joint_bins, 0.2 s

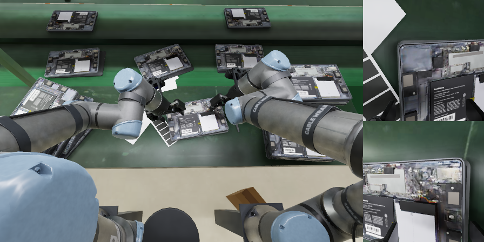R joints -71 -104 -127 -35 115 10, 451 -175 56, -7 41 -91, 14 -90 -42, 88. L joints -96 -101 -131 -31 66 -16, 421 19 57, 6 -42 -91, 14 -90 42, 88. Camera 79 4 767, 41 -2 -91, -2 -100 2

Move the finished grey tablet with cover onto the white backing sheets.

128 123 127 134 128 128 255 126 122 128 135 128 126 255
